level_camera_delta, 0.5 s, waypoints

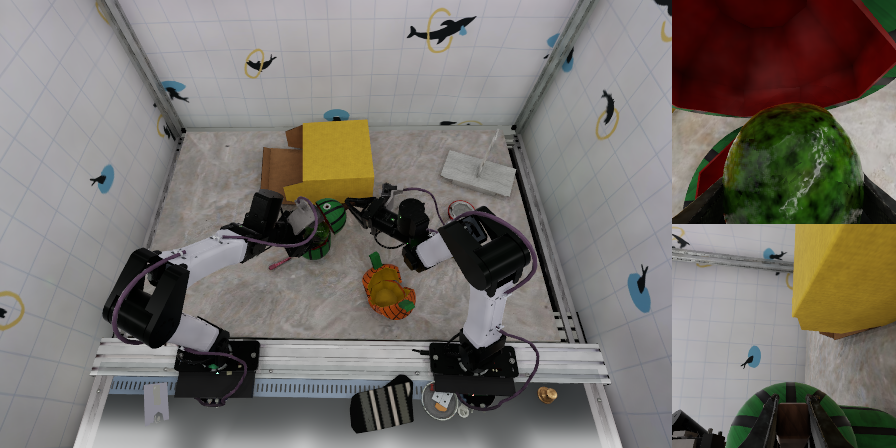R 12 807 528, -82 8 57, 13 99 5, 15. L -84 847 461, 67 66 34, 46 -1 -89, 54. Camera 946, -3 87 50, 100 3 0

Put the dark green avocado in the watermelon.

R498501498500499500485 L495513505498495503494
